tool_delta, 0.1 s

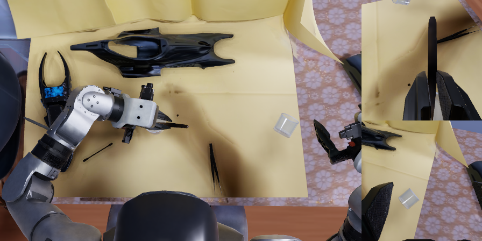R 281 785 128, -28 60 75, 95 4 32, 82. L -27 893 131, 82 56 -15, -22 5 -98, 9. Camera 970, 0 99 15, 100 0 0

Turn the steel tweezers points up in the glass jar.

R500500500 L538498487504498512491
